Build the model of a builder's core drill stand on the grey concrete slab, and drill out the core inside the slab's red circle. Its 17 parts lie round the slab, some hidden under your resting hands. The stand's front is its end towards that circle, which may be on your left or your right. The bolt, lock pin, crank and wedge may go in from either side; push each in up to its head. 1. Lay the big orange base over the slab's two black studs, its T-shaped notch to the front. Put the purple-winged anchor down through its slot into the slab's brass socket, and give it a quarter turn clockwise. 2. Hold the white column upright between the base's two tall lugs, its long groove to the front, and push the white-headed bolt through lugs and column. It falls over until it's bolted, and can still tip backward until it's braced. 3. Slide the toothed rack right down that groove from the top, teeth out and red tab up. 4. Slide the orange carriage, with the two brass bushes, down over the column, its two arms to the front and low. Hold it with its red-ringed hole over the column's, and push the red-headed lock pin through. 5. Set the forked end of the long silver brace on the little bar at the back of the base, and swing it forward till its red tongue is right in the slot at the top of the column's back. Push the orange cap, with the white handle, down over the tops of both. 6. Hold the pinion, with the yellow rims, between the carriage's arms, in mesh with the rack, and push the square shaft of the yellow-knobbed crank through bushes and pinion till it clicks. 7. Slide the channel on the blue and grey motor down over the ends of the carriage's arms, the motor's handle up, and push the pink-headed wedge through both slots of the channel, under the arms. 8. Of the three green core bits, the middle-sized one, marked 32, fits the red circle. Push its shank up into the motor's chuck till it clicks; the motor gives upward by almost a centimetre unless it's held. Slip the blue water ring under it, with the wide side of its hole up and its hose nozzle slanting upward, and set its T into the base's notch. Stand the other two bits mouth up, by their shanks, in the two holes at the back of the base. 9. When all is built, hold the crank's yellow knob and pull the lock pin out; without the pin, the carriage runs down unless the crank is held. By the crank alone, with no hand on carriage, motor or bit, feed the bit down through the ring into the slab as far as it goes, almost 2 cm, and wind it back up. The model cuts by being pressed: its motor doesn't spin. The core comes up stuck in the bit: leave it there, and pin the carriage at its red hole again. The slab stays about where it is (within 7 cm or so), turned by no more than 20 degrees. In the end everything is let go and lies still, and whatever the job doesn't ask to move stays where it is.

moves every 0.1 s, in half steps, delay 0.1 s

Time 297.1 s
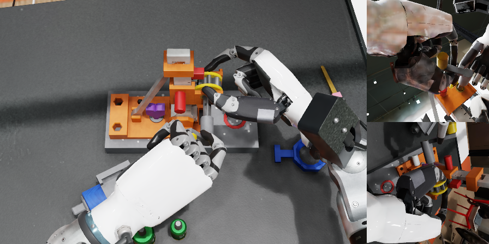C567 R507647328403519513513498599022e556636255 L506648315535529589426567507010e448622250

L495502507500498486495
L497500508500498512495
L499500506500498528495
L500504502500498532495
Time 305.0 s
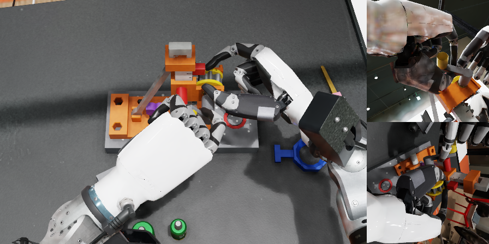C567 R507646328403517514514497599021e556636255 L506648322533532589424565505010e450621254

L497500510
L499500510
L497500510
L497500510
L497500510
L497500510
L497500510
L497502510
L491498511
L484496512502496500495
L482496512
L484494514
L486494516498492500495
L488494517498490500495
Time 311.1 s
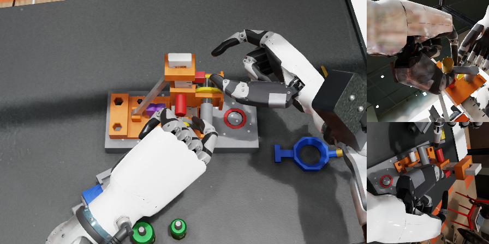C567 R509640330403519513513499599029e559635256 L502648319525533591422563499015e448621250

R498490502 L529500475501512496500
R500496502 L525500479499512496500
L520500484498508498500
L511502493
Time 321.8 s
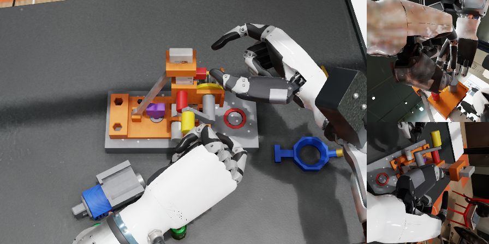C567 R509638331403518513513499599030e558635257 L512651315524530592412547508006e451622253

L501508492
L501508492
L501508492
L501506494
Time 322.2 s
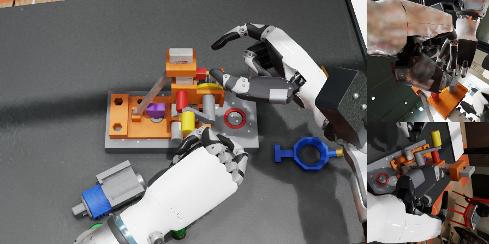C567 R509638331403518513513499599030e558635257 L512651315524530592412547508006e451622253

L501504496
hold
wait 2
L491492489491492489500
L485486478484484480500
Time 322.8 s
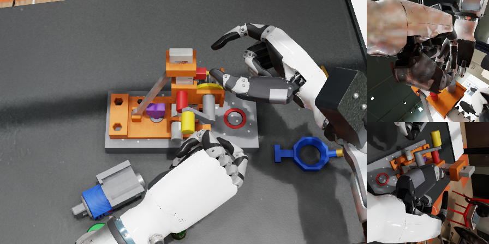C567 R509638331403518513513499599030e558635257 L511652314524531592412548506006e450622252

L471472472480480469500
L465462473478480463500
L456458480479480461508
L458454485481482459508
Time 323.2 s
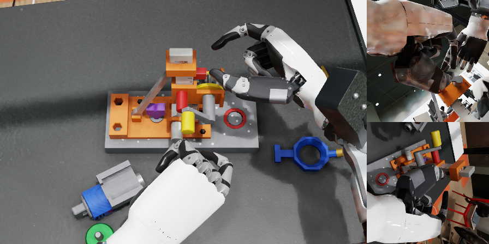C567 R509638331403518513513499599030e558635257 L504649308519541589423562488006e445621247

L459460487481482459512
L459464489479482461511
L463472493477482463516
L462476495477484463513
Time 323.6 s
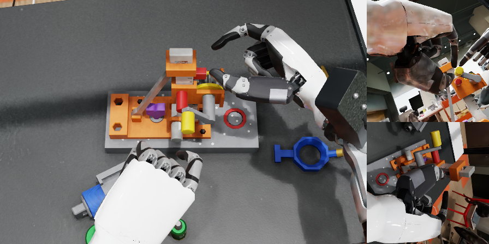C567 R509638331403518513513499599030e558635257 L495645306518549586439574470018e440618241

L470484496474484464517
L470488498472482466513
L474492499472482466516
L474496499472482468512
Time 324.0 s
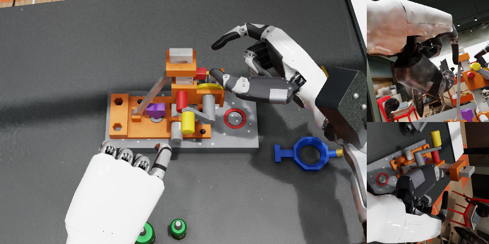C567 R509638331403518513513499599030e558635257 L488646305518560578458577451035e437615237

L476498501472480470516
L478500501472480470513
L480504501471478472517
L477506503469478474513
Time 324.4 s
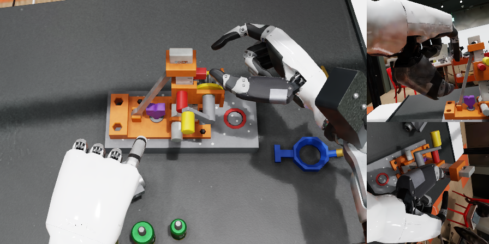C567 R509638331403518513513499599030e558635257 L483649304519570568478571433052e436613234

L479508503471478474513
L479510503471476474509
L481512504471476476506
L481510506471476476500
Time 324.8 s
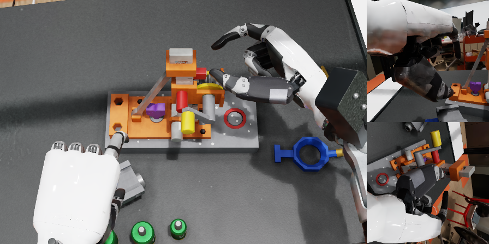C567 R509638331403518513513499599030e558635257 L479653304521580556498558419061e436614233

L481514506471474478500e507518495
L481516506471474478500e508524497
L481514508473472478500
L477514509472472480500
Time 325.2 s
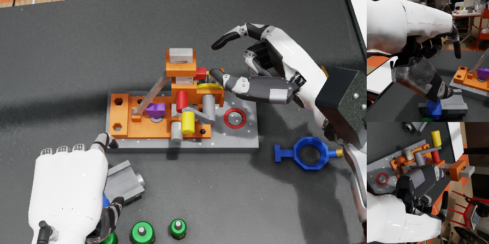C567 R509638331403518513513499599030e558635257 L476659303524587543517540410061e437617234

L479520507471472478500
L477524507470470480500
L479524509472470480500
L481526508474470483500
